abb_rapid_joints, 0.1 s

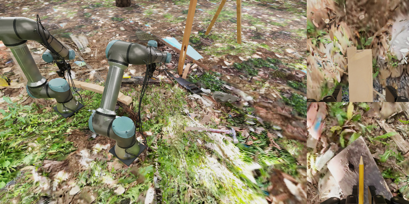R joints 106 -48 76 -118 -86 -82, 663 35 93, -2 6 -100, -99 -13 1, 19. L joints 128 -90 139 -139 -94 110, 211 617 94, 6 -4 -100, 95 31 4, 71. Camera -418 -825 1040, 59 45 -67, 61 -79 0
T_ROB_R: MoveAbsJ [105.6,-48.1,76.4,-118.4,-86.5,-82.0], vmax, fine, tool0;
T_ROB_R: g_MoveTo 19.4;
T_ROB_L: MoveAbsJ [128.0,-90.3,139.1,-139.5,-93.8,110.1], vmax, fine, tool0;
T_ROB_L: g_MoveTo 71.2;

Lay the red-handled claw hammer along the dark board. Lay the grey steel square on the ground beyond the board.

T_ROB_R: MoveAbsJ [105.6,-49.2,75.6,-116.5,-86.4,-82.0], vmax, fine, tool0;
T_ROB_R: g_MoveTo 19.6;
T_ROB_L: g_MoveTo 71.4;
